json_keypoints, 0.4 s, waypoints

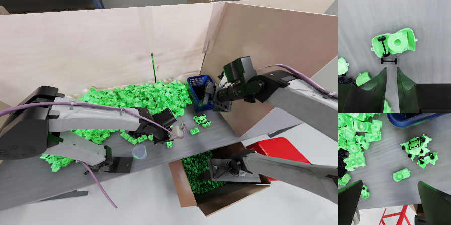R 250 -184 199, 55 24 -80, -8 -94 -34, 87. L 125 55 38, 5 -32 -94, -100 -8 -2, 15. Camera -75 -1 569, 61 3 -79, 3 -100 -2
{"right": {"points": [184.0, -212.9, 294.7, 254.6, -134.2, 216.8, 245.6, -234.3, 180.7]}, "left": {"points": [119.5, 93.8, 151.7, 107.6, 53.5, 37.9, 143.0, 56.4, 38.7]}}

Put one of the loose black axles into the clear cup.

{"right": {"points": [183.9, -212.8, 294.7, 254.7, -134.1, 216.9, 245.5, -234.4, 180.7]}, "left": {"points": [116.0, 95.0, 129.7, 102.1, 54.2, 16.4, 136.7, 56.7, 16.5]}}
